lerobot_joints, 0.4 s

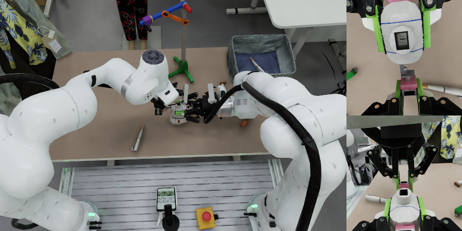R joints 64 11 -45 -147 109 91 -152, 387 -35 119, 0 100 1, 100 0 -1, 41. L joints -22 -1 -19 -124 1 124 49, 388 40 113, 1 -2 -100, -100 1 -1, 22. Camera -140 -8 1093, 45 -1 -89, -4 -100 -1
{"right_j1.pos": 64.0, "right_j2.pos": 10.9, "right_j3.pos": -45.0, "right_j4.pos": -146.7, "right_j5.pos": 108.7, "right_j6.pos": 90.9, "right_j7.pos": -151.5, "right_grip.pos": 47, "left_j1.pos": -21.8, "left_j2.pos": -0.6, "left_j3.pos": -19.1, "left_j4.pos": -123.9, "left_j5.pos": 1.1, "left_j6.pos": 124.0, "left_j7.pos": 48.7, "left_grip.pos": 25}

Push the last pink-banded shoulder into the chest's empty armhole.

{"right_j1.pos": 64.0, "right_j2.pos": 10.9, "right_j3.pos": -45.1, "right_j4.pos": -146.7, "right_j5.pos": 108.7, "right_j6.pos": 90.9, "right_j7.pos": -151.5, "right_grip.pos": 1, "left_j1.pos": -22.2, "left_j2.pos": 0.9, "left_j3.pos": -19.5, "left_j4.pos": -122.3, "left_j5.pos": 1.6, "left_j6.pos": 123.9, "left_j7.pos": 47.6, "left_grip.pos": 0}
